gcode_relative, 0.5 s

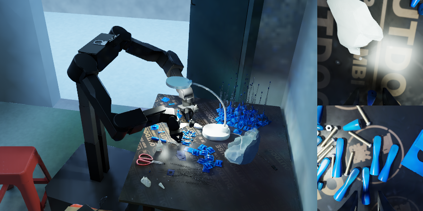R 499 -112 20, 25 9 -96, 38 -93 1, 21. L 495 93 17, 19 -19 -96, -68 -73 0, 24. Camera 880 -1461 1204, -29 77 -56, 94 35 0

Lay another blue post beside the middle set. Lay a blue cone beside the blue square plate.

T1 G91 G1 X-0.2 Y-0.4 Z-1.1 A0.0 B0.0 C0.0 S21.8
T2 G91 G1 X0.0 Y-0.3 Z-0.5 A0.2 B0.0 C0.1 S25.1
